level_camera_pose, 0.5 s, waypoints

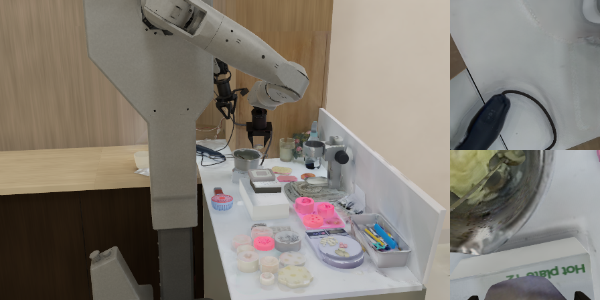R 137 727 2052, 2 97 23, 100 -1 -2, 43. L 22 666 2290, 23 97 -6, -28 0 -96, 89. Base. Camera 918, 0 34 94, 100 0 0
R534682763502597523600499498043 L506666823523597494472500404089 B500500500

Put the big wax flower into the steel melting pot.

R527683776500597525600499503038 L506666823523597494473500404090
